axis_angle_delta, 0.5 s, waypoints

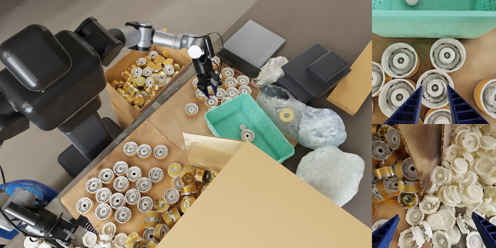R 434 -330 213, 77 19 -61, 25 -97 1, 103. L 319 540 80, 55 -15 -82, -26 -97 0, 38. Camera 732 -133 1288, -30 34 -89, 75 66 0

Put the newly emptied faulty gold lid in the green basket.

left position: -2.3 -4.8 7.7; rotation: -0.02 -0.07 -1.00 3.8; gripper: 1.4
